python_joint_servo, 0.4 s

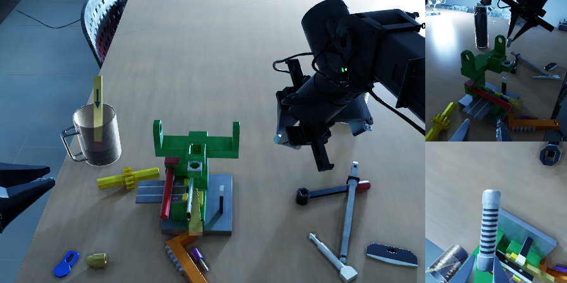R joints 16 116 113 -58 -11 92, 471 -127 157, 36 31 -88, -87 -22 -44, 13. L joints 7 74 34 23 64 19, 327 193 195, 54 -83 -11, -84 -54 -4, 21. Camera -58 -41 600, 75 3 -65, 5 -100 0
right.servo_j([0.277, 2.032, 1.972, -1.008, -0.191, 1.608])
right.gripper.move(0.013)
left.servo_j([0.128, 1.287, 0.598, 0.394, 1.120, 0.337])
left.gripper.move(0.021)

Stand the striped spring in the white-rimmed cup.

right.servo_j([0.280, 1.888, 1.932, -1.043, -0.401, 1.893])
right.gripper.move(0.000)
left.gripper.move(0.020)
